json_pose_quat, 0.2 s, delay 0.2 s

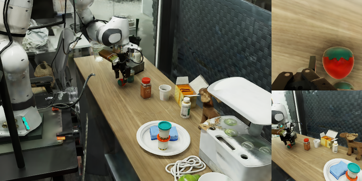R 485 224 41, 0 0 -100, -41 91 0, 63. Camera 229 -1097 745, 22 84 -50, 97 -24 1
{"arm": {"position": [0.485, 0.224, 0.041], "rotation": [0.002, 0.208, -0.978, -0.002], "gripper": 0.063}}

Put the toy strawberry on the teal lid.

{"arm": {"position": [0.490, 0.227, 0.026], "rotation": [-0.001, 0.203, -0.979, 0.000], "gripper": 0.064}}
